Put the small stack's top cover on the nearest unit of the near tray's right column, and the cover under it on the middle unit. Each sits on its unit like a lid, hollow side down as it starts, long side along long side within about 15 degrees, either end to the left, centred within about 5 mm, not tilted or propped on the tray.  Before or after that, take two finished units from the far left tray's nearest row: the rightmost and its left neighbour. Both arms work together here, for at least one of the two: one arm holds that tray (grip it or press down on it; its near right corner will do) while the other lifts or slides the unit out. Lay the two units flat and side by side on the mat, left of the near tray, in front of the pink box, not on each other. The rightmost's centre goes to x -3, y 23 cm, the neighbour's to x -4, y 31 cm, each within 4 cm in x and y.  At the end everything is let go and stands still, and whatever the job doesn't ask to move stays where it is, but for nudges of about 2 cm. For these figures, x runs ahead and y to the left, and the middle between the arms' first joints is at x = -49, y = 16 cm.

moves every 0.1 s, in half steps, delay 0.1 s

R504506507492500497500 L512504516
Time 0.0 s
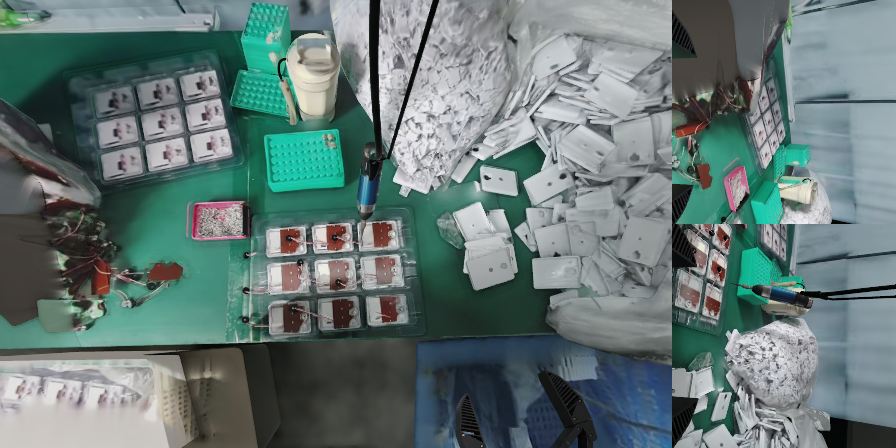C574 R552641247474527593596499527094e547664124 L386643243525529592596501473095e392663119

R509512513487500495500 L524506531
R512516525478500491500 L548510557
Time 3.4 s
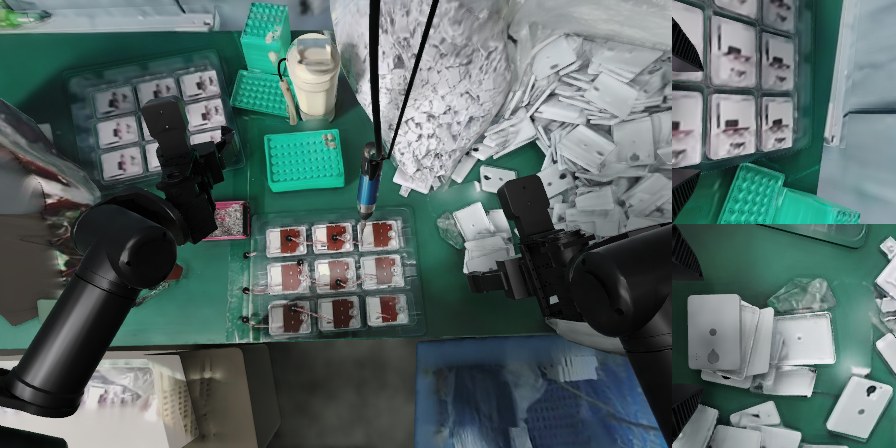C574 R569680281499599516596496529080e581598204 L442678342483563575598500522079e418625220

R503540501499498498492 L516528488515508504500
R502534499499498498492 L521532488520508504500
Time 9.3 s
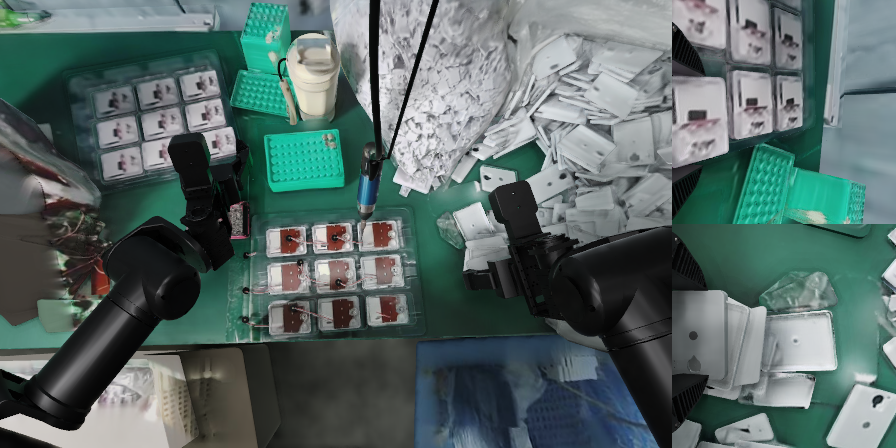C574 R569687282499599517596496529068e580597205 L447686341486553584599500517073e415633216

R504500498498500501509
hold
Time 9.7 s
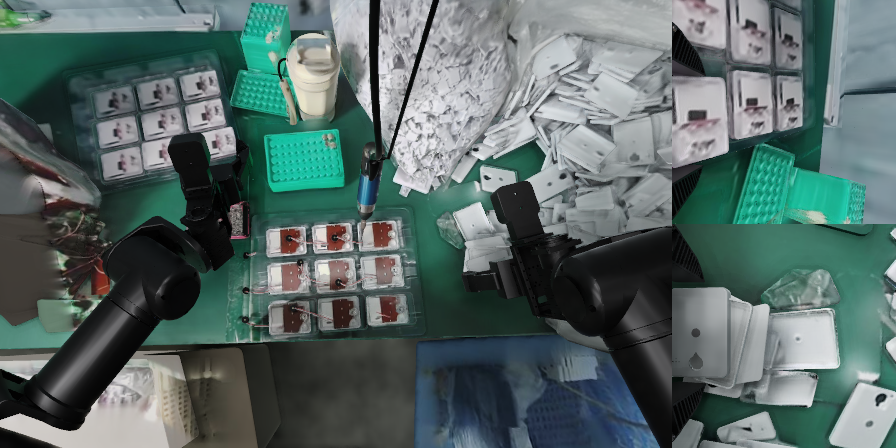C574 R569687282499599516596497529078e580597205 L447686341486553584599500517073e415633216

hold
R500502500
R500506500
R500506500
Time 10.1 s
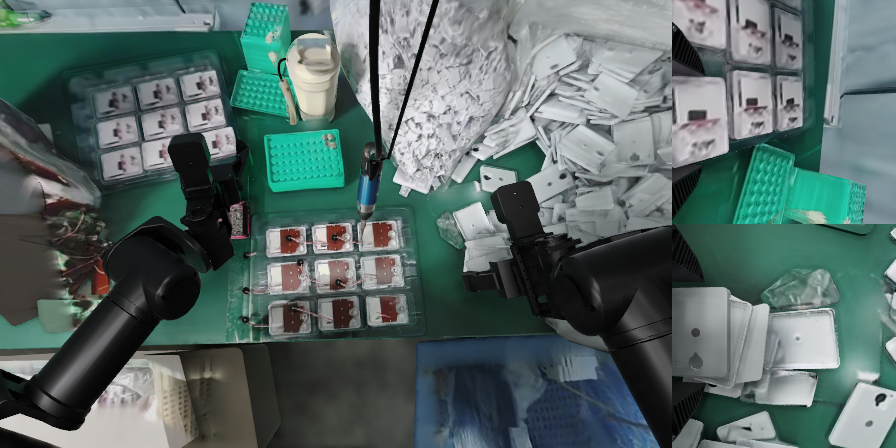C574 R570687282499599516596497529078e580597205 L447686341486553584599500517073e415633216

R500504500
hold
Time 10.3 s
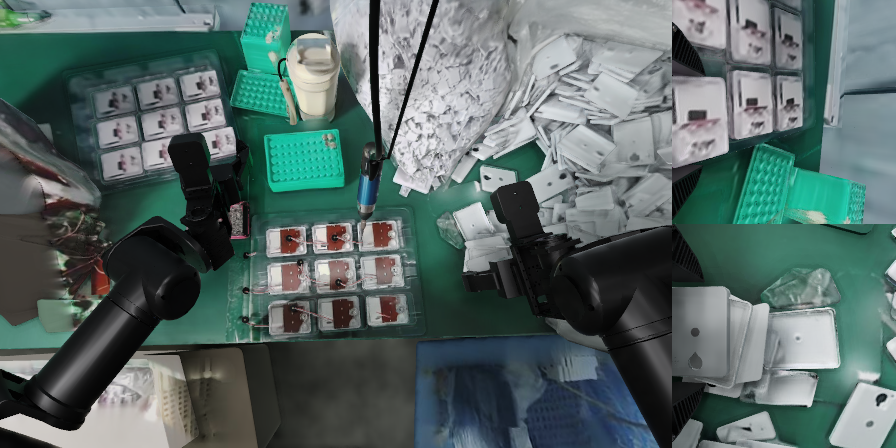C574 R570688282499599516596497529078e580597205 L447686341486553584599500517073e415633216

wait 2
R500504500
hold
R500502500500500500495
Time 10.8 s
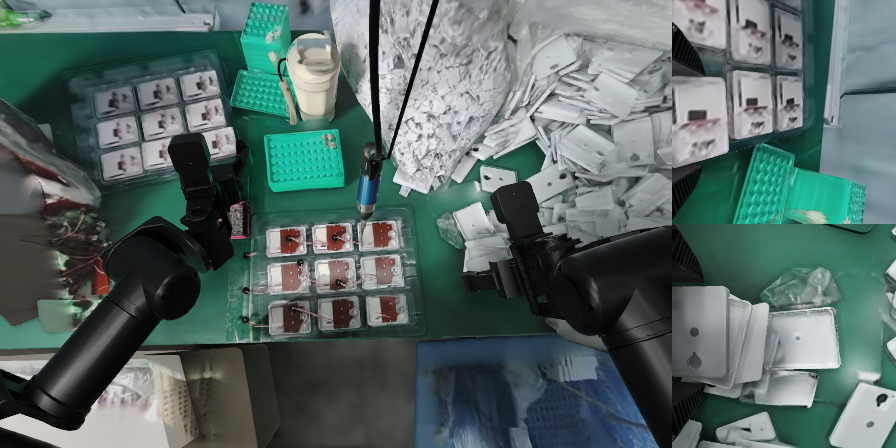C574 R570688282499599516596497529078e580597205 L447686341486553584599500517073e415633216

R498500501500500500495
R498500501500500500492
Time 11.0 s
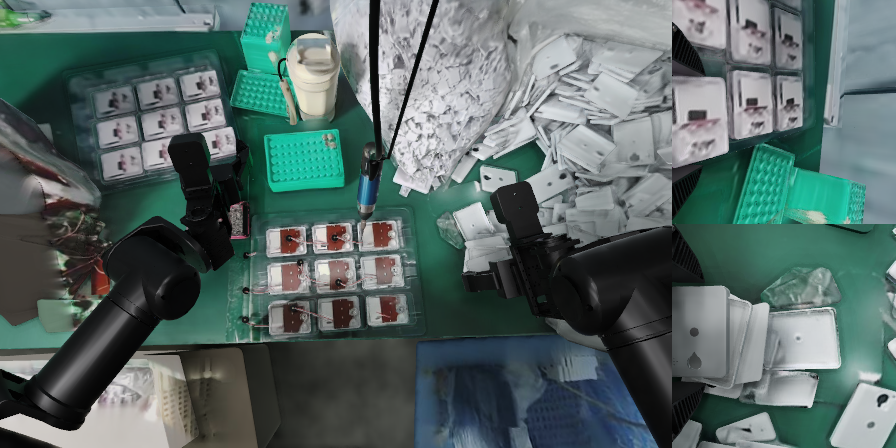C574 R570688282499599516596497529076e580597205 L447686341486553584599500517073e415633216

R500500500500500500492
R500500500500500500492
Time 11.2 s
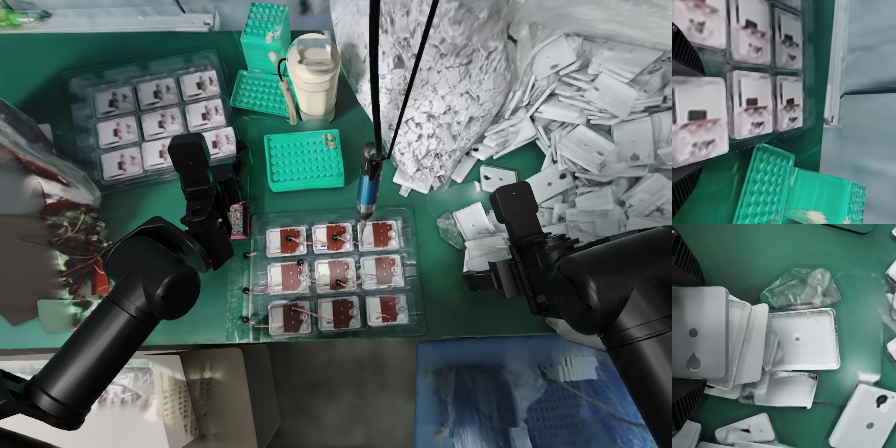C574 R569688282499599516596497529073e580597205 L447686341486553584599500517073e415633216

R500500500500500500492
R500500500500500500495
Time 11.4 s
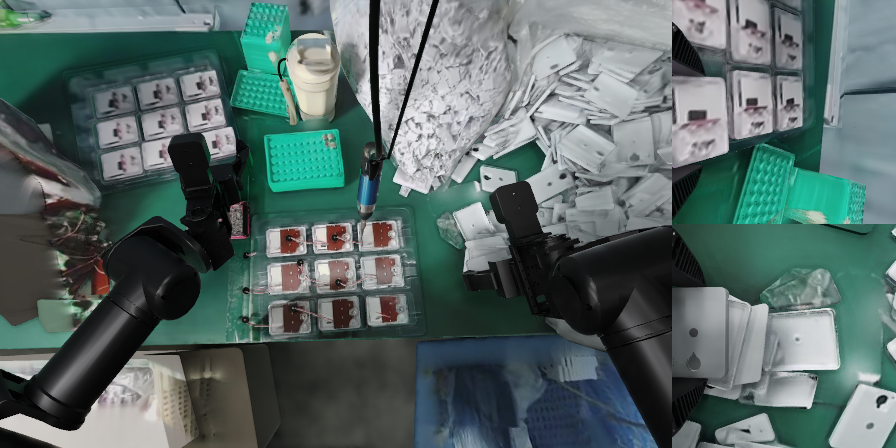C574 R569688282499599516596497529072e580597205 L447686341486553584599500517073e415633216

R500500500500500500495
R500500500500500500506
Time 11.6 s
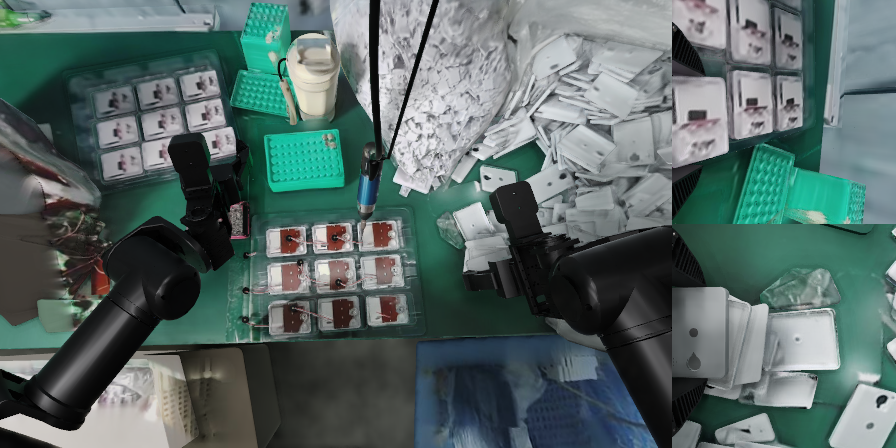C574 R569688282499599516596497529071e580597205 L447686341486553584599500517073e415633216

hold
hold
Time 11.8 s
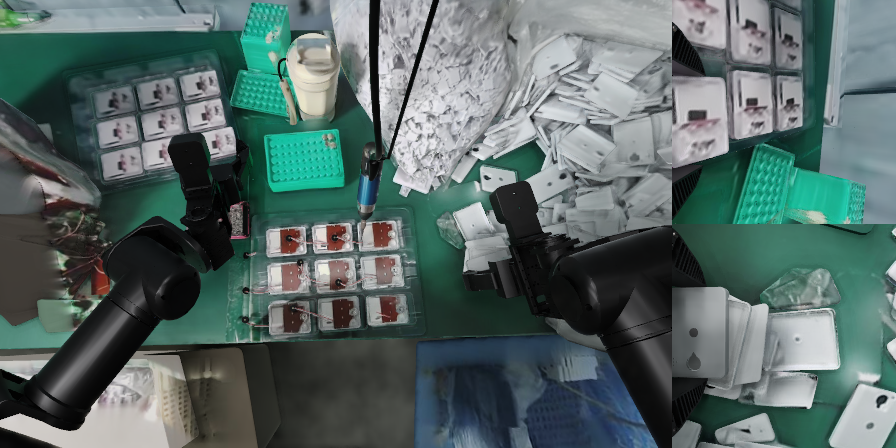C574 R569688282499599516596497529071e580597205 L447686341486553584599500517073e415633216

hold
R501480497 L499482498
R502462495 L500464496
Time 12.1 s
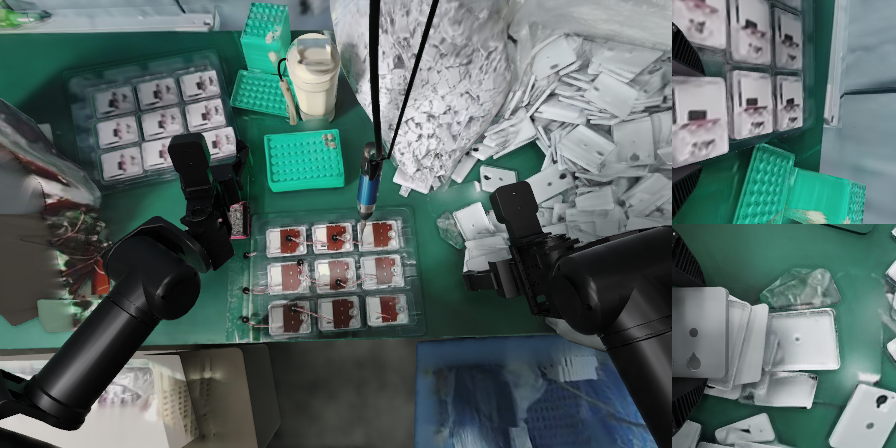C574 R569688282499599515596497529071e580597205 L447686340486553584599500517073e415633216

R473450482498504501500 L500448469500502500500
R446450467496508500500 L500442442500506500500
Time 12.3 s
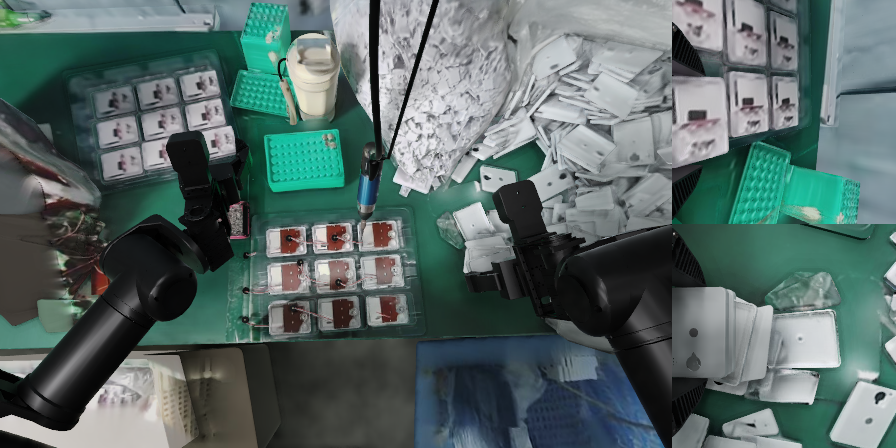C574 R569684281499599515596497529071e581595204 L447682339485553583599500517073e411634216

R413470456492512502500 L506468408502512499500
R399490449490516503500 L511492387502514499500
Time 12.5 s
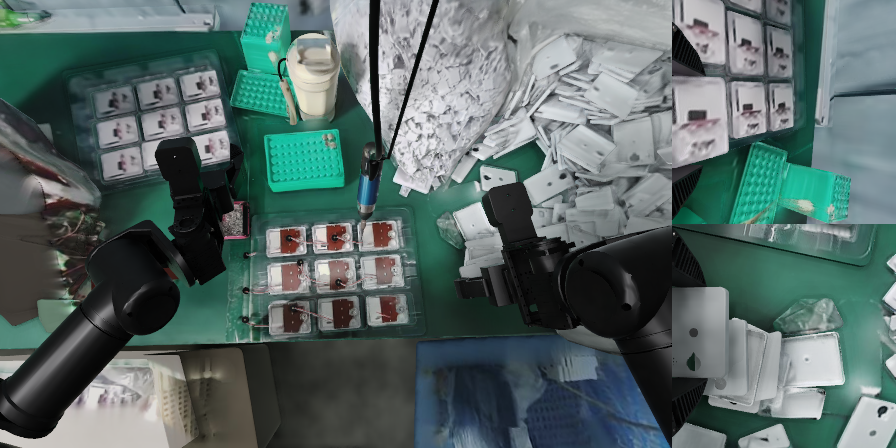C574 R559679276499599512597498523071e581595204 L447675330488552584599500514073e400638212

R392504444489516501500 L512512376499514498500
R392506440487516500500 L512508376499514498500
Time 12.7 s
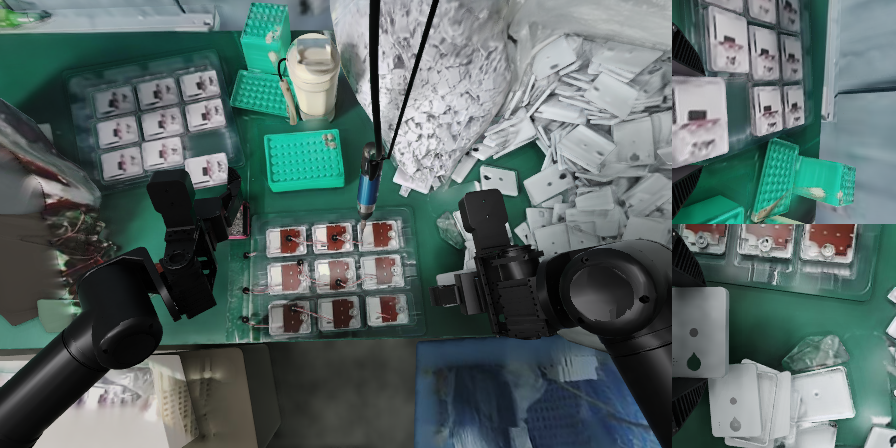C574 R551679272499600510598499518071e581595204 L447676320491553585599500511073e393641208

R398504443487514500500 L508506376500514500500
R406502450489512501500 L509506378500514500500
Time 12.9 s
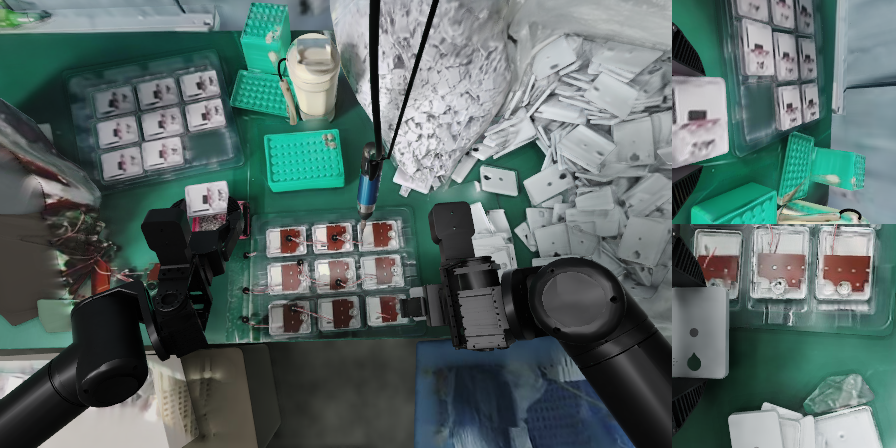C574 R540679266500600505599500512071e581595204 L448676308495553585600500506073e386645202

R430500463494508501500 L510508375497514499500e451536428
R451500473496504500500 L511508374497514499500e456536424
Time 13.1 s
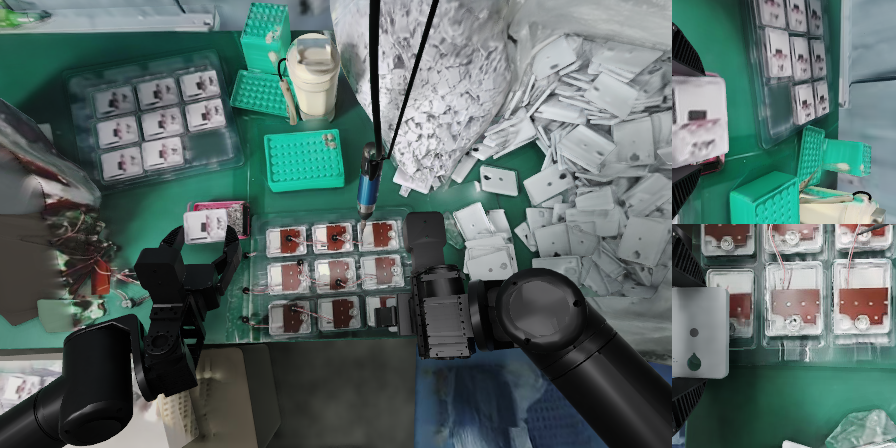C574 R531679261499600501600501507071e580595205 L449677295499553585600500501073e379647196

R476498487 L506506386499512498500
R491498495 L503506398500510500500
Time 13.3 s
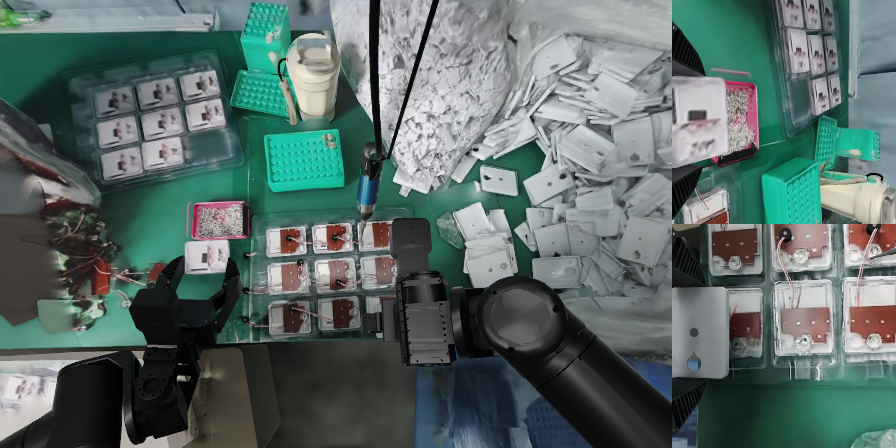C574 R527680259499600500600501506071e579595205 L450677283503553585600500497073e375650189

L503504425500508500500
L506504444500506500500
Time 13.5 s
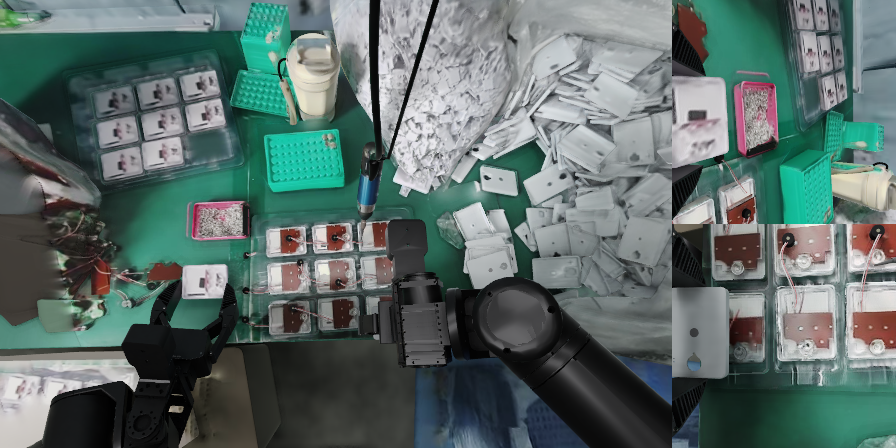C574 R527680259499600500600501506071e579595206 L450677274506553585600500494073e372651184

L500502473e494508479
L500504491e501508488
